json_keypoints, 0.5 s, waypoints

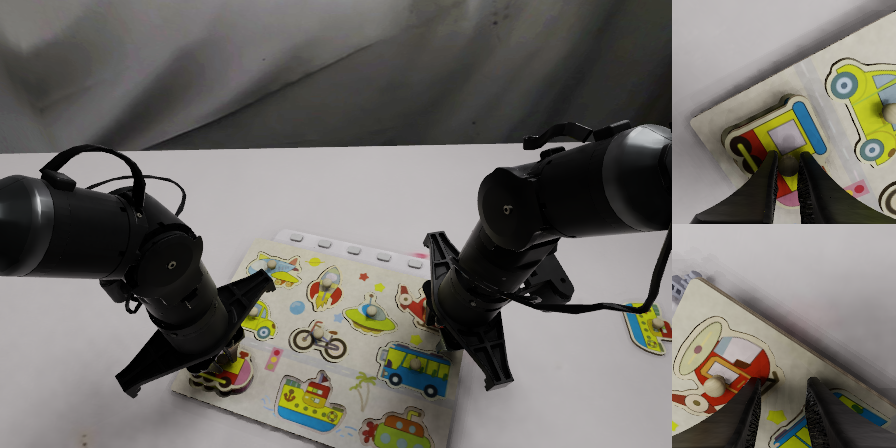R 304 -142 42, 20 14 -97, -94 -25 -23, 26. L 278 104 38, 18 -4 -98, 65 -75 14, 11. Camera 6 -37 477, 74 3 -67, 1 -100 -3
{"right": {"points": [280.1, -158.7, 158.1, 325.9, -136.1, 47.2, 283.0, -147.5, 36.6]}, "left": {"points": [256.6, 108.4, 156.2, 288.1, 92.5, 40.4, 267.8, 115.9, 35.9]}}

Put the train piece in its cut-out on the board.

{"right": {"points": [280.4, -159.0, 155.6, 326.7, -135.4, 45.1, 283.8, -146.7, 34.1]}, "left": {"points": [255.2, 109.1, 153.0, 282.4, 97.8, 36.2, 269.4, 112.7, 33.4]}}
